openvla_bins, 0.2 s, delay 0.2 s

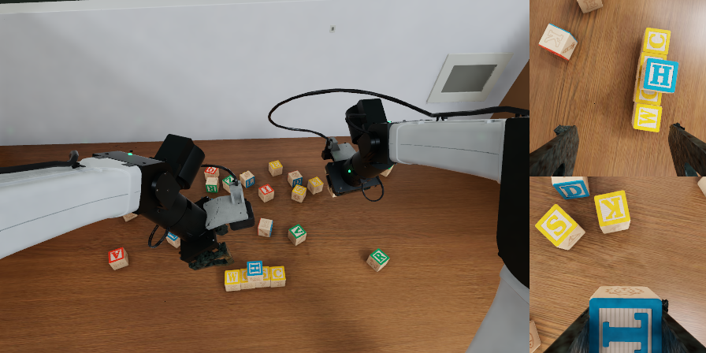R 171 22 656, -13 32 94, 96 -18 19, 29. L -76 131 532, 46 55 70, 24 68 -69, 65. Camera 569, 1 -72 -70

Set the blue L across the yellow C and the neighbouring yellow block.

109 145 110 129 97 98 48 101 120 146 130 102 102 154
